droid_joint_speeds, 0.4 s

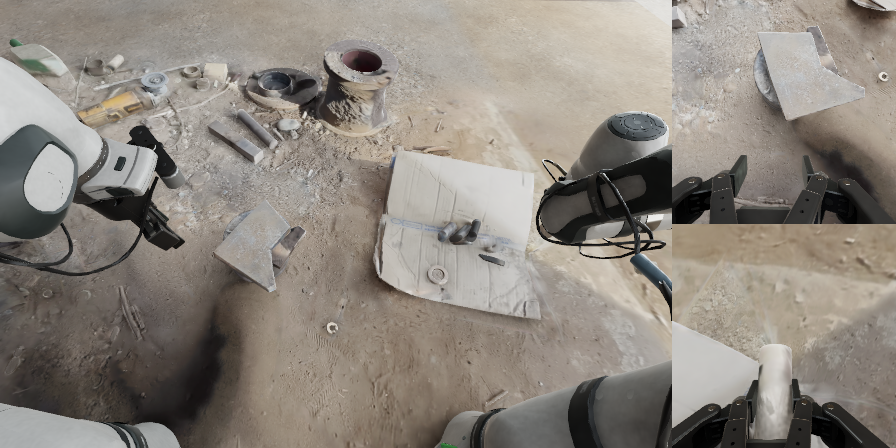R joints 7 1 -38 -148 -34 162 71, 429 -569 140, 13 -30 -94, -95 -32 -3, 37. L joints -12 -38 13 -166 -4 137 52, 354 265 239, 15 -19 -97, -79 -62 0, 62. Camera -5 -1 769, 58 -6 -81, -4 -100 5

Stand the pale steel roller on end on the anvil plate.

[0.14, -0.22, 0.09, -0.05, 0.42, -0.32, -0.17, 1.00, 0.00, 0.00, 0.00, 0.00, 0.00, 0.00, 0.00, 0.31]
